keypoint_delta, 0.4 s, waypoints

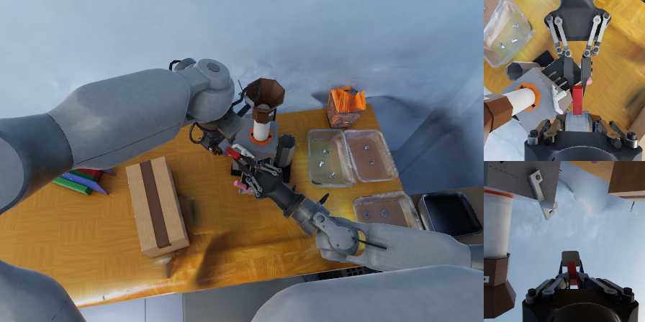R -13 714 364, -74 -9 66, -67 18 -72, 14. L -40 714 389, 11 98 15, -67 18 -72, 34. Camera 990, 0 90 44, 100 0 0

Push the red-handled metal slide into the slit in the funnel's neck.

R500500500491502491509497510 L501500501490503490509497510
